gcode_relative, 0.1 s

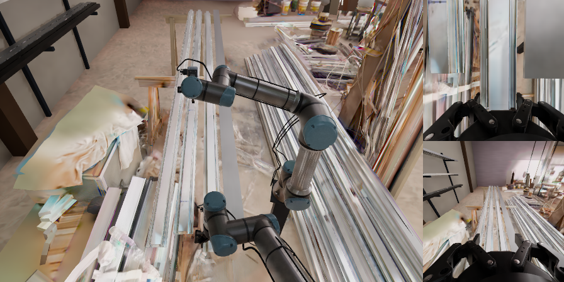R 533 -382 1327, 25 -81 -53, -96 -29 1, 87. L 298 110 911, -1 1 -100, -96 -29 0, 86. Camera 182 578 1912, 20 -72 -66, -96 -28 1

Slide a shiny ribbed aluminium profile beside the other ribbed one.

T2 G91 G1 X2.5 Y-3.7 Z0.1 A0.0 B0.0 C0.0 S70.3
